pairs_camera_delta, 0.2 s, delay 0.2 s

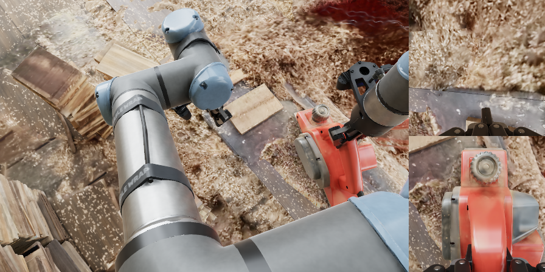R 320 11 709, 1 37 93, 97 -25 9, 33. L 39 -37 817, 26 53 81, -55 -61 58, 0. Camera 811, 0 -37 -93

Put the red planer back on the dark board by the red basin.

R: position x=+2 y=+3 z=+9 rotation rx=+0.4 ry=-0.1 rz=+0.2 grip=-33 | L: position x=+24 y=+5 z=+5 rotation rx=+5.4 ry=-6.8 rz=+5.6
